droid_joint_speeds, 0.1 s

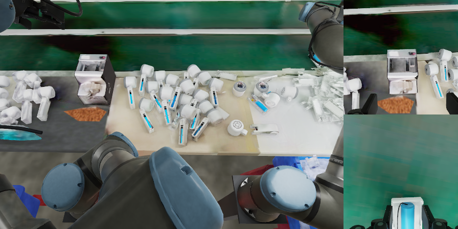R joints -113 -150 -47 -72 86 -36, 728 -768 5, 2 -9 -100, 23 -97 9, 41. L joints -47 -53 -110 -86 71 40, 376 350 428, 49 -1 -87, -2 -100 0, 88. Camera -99 7 764, 51 1 -86, 1 -100 0

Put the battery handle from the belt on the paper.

[0.03, -0.01, 0.06, -0.05, 0.00, 0.03, 0.99, 0.00, 0.00, 0.00, 0.00, 0.00, 0.00, 0.00]
